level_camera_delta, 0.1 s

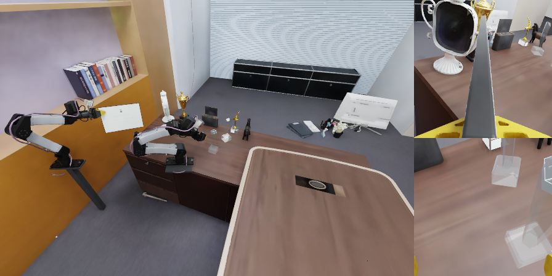R -53 731 940, 58 54 61, 70 6 -72, 84. L -775 646 1090, 91 9 41, 42 -22 -88, 10. Camera 908, 0 64 77, 100 1 0

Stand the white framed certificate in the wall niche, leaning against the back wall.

R513490490503506491499 L484462494529490503490
